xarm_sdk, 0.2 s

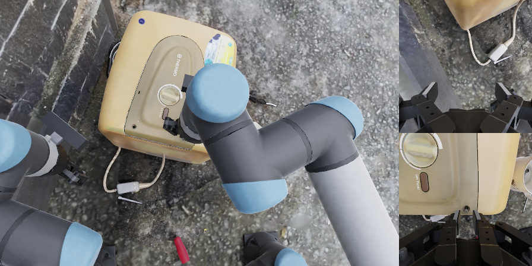R 382 10 395, 0 0 -100, -23 -97 0, 20. L 332 308 315, 0 1 -100, -65 -76 0, 85. Camera 271 87 957, 20 -17 -96, -4 -99 17
right.set_servo_cartesian([381.7, 10.2, 395.5, 179.9, -0.1, -13.4])
right.set_gripper_position(203)
left.set_servo_cartesian([331.6, 308.0, 314.6, -179.8, 0.3, -40.4])
left.set_gripper_position(849)

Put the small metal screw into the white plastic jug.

right.set_servo_cartesian([382.6, 10.2, 385.5, 179.9, -0.1, -13.4])
left.set_servo_cartesian([331.5, 308.0, 314.5, -179.8, 0.3, -40.4])
